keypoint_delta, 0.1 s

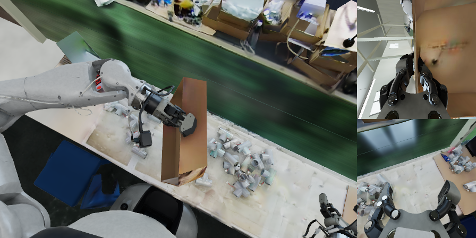R 561 710 -105, 60 59 54, 68 -1 -74, 121. L 35 510 130, 83 27 -49, -27 96 6, 6. Camera 916, 0 95 30, 100 0 0

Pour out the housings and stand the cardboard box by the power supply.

R500500500 L474498514487508489487521489
